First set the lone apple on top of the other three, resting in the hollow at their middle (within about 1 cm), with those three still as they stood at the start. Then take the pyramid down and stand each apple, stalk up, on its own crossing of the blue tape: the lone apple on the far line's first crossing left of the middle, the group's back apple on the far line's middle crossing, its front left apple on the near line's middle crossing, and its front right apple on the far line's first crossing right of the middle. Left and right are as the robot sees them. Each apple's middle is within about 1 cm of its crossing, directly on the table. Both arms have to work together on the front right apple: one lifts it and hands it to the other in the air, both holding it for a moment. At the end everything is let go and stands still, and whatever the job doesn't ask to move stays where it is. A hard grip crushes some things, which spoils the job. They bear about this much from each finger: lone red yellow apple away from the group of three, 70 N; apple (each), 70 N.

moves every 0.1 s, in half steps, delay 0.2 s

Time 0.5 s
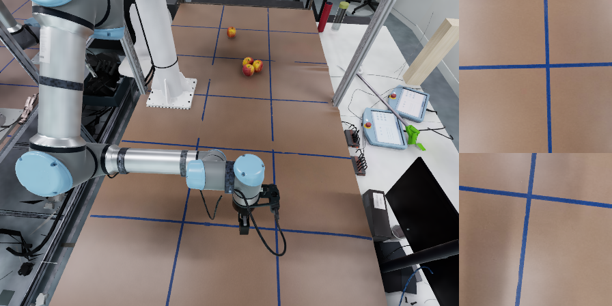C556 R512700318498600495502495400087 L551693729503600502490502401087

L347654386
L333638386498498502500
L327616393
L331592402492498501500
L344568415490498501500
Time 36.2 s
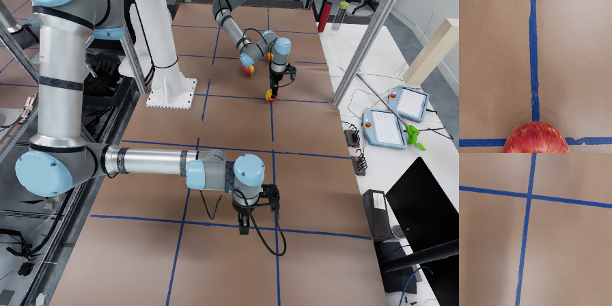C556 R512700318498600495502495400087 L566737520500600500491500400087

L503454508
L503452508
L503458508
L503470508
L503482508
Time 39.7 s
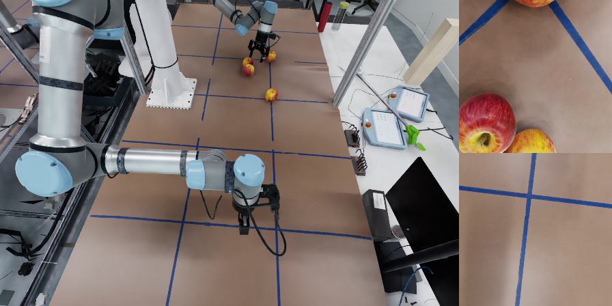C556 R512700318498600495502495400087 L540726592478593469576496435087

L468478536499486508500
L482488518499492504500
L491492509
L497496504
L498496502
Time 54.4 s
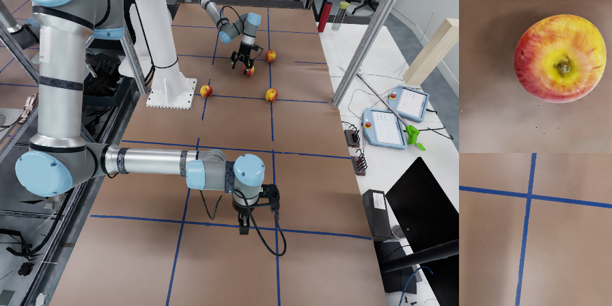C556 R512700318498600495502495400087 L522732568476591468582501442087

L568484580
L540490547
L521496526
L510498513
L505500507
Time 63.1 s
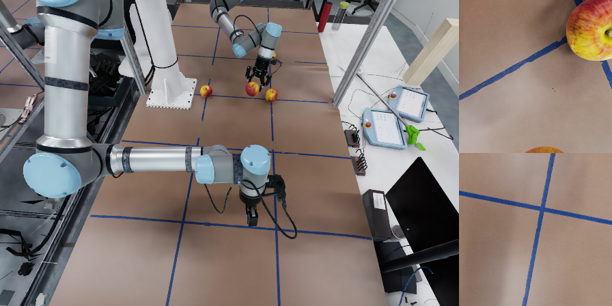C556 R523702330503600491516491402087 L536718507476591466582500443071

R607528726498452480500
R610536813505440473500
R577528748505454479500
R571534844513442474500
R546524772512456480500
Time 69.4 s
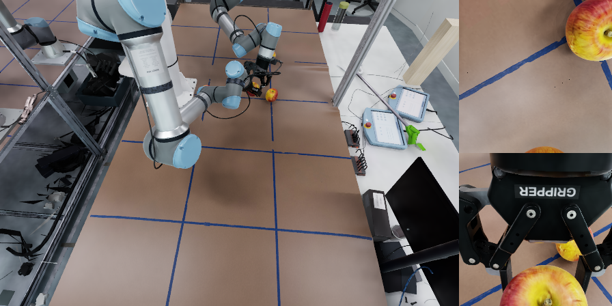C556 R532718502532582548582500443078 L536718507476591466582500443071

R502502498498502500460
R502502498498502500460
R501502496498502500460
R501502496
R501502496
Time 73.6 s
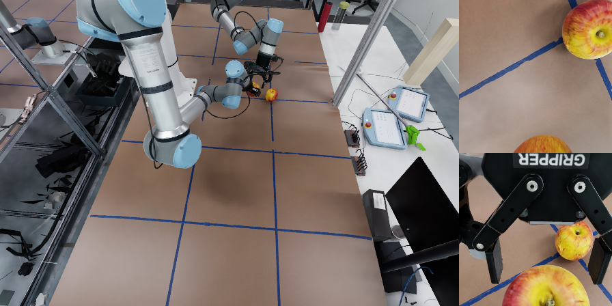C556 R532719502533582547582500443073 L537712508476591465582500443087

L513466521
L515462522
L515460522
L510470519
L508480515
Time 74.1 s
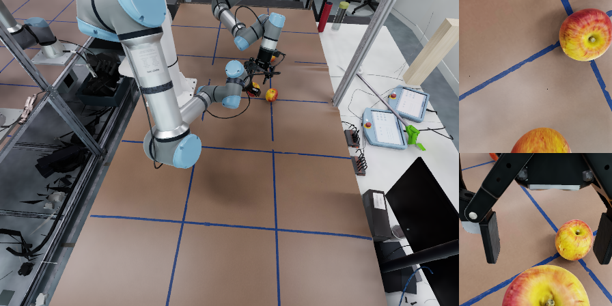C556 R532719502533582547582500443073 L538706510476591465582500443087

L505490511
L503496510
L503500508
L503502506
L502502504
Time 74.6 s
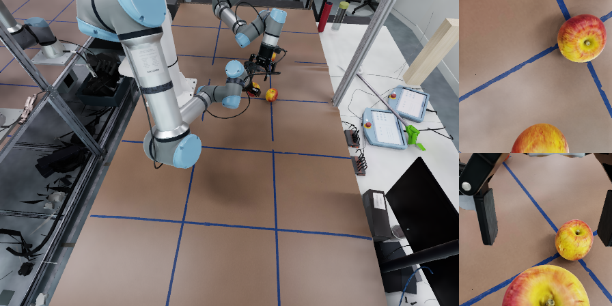C556 R532719502533582547582500443073 L539704511476591465582500443087

hold
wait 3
R510508485
R537524445
R574546380
R611566305
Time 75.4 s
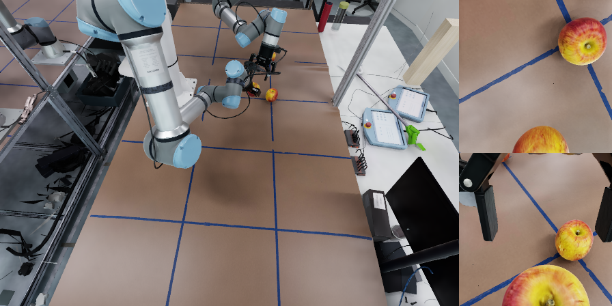C556 R532719501532582547582500443073 L540704512476591466582500443087

R595556325
R606560269
R604558219
R581544264
R572540225
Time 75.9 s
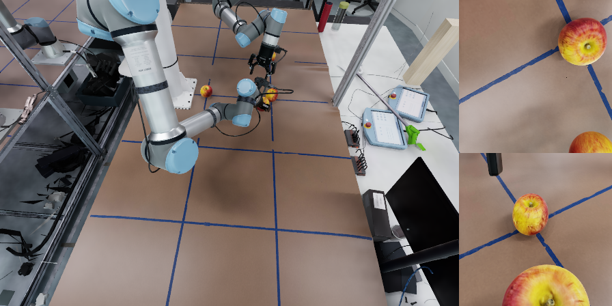C556 R547728474532582547582500443073 L540704512476591466582500443087

R545526297
R534522274
R522516275
R514512303
R506508356
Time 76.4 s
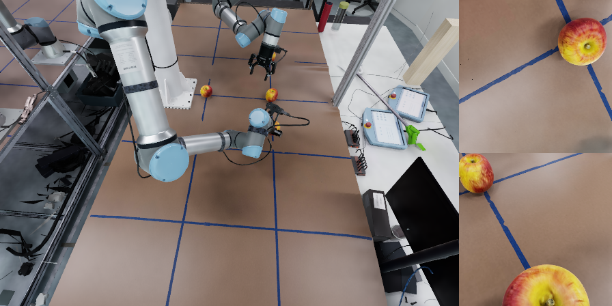C556 R556733438532582547582500443073 L540704512476591465582500443087

R501504409
R500502452
R499502476
R500500488
R499500494
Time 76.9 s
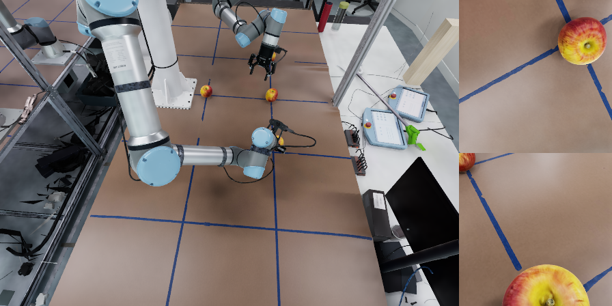C556 R557734420533582547582500443073 L539704512476591465582500443087

hold
hold
hold
hold
hold
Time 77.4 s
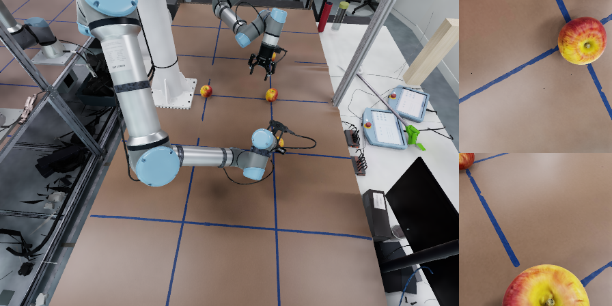C556 R557734419532582547582500443073 L539704512476591465582500443087

R500512502
R500524502
R502536502
R500544504
R500544504
R500542504
R500538504
R500532504
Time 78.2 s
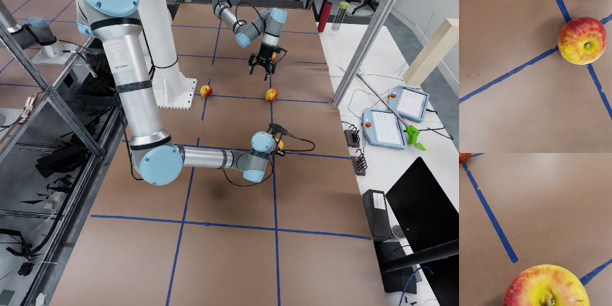C556 R557739419533582547582500443073 L539704512476591465582500443087

R500526504
R500520504500500500515
R500516504500500500515
R500510504500500500515
R499506504500500500515
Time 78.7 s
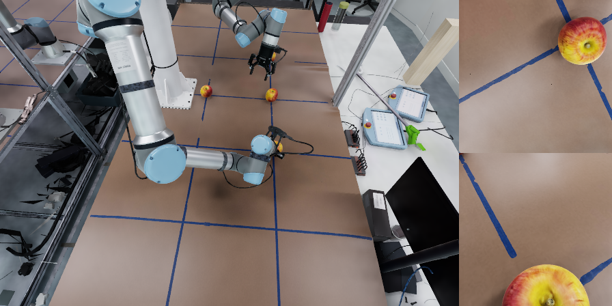C556 R557743419533582547582500443073 L539704512476591465582500443087

R498504502502498500515
R498504502
R496494497
R491482491
R488472485
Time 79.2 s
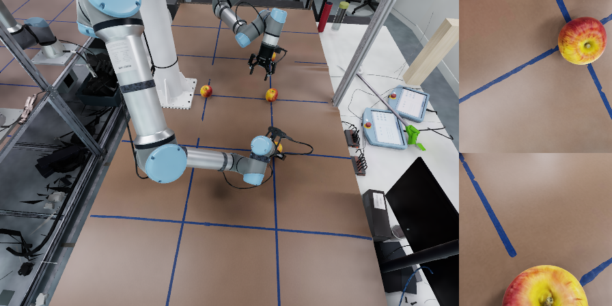C556 R557744419533582547582500443087 L539704512476591465582500443087

R487462479
R485460476
R485460476
R485460476
R485460476
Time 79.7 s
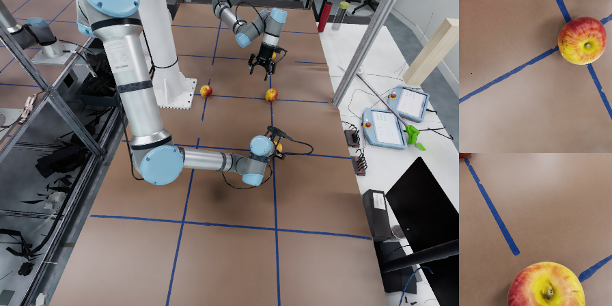C556 R556740418532582548583500444087 L539704512476591465582500443087

R485458476
R485458476
R485458476
R485460476
R490468481
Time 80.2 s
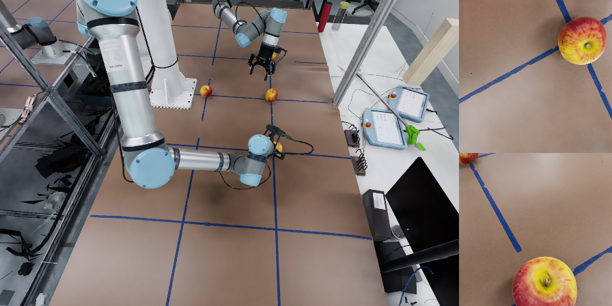C556 R553734414532582548583500444087 L539704512476591465582500443087

R492478487
R497486490
R497492494
R500496496
hold
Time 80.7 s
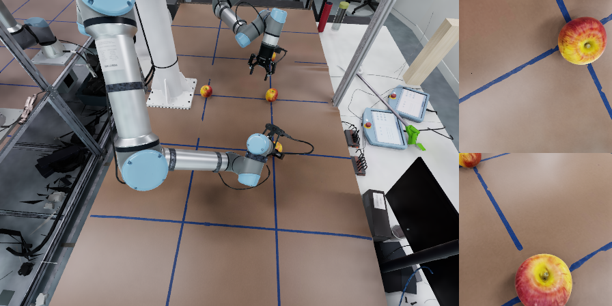C556 R552730412532582548583500444087 L539704512476591465582500443087

hold
hold
hold
hold
hold
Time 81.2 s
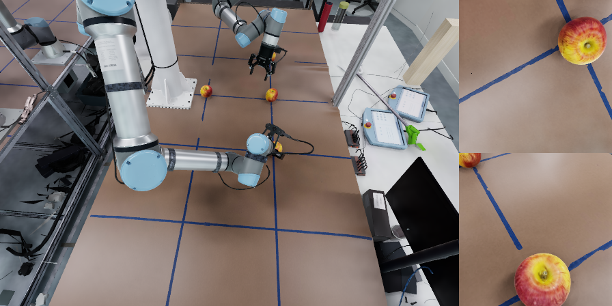C556 R552730411532582548582500443087 L539704512476591465582500443087

hold
hold
hold
hold
hold
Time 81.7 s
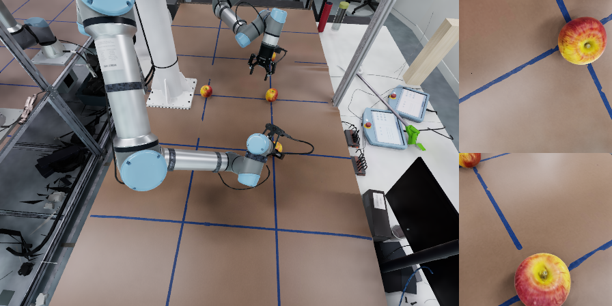C556 R552730411532582548582500443087 L539704512476591465582500443087

hold
hold
hold
hold
hold
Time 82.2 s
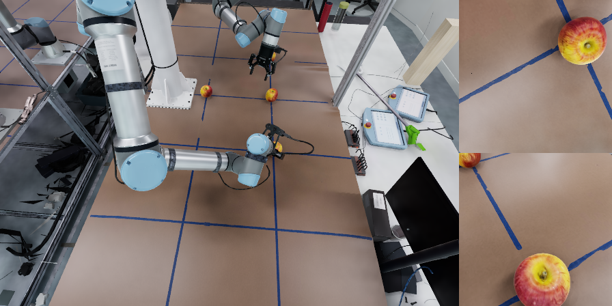C556 R552730411532582548582500443087 L539704512476591465582500443087

done
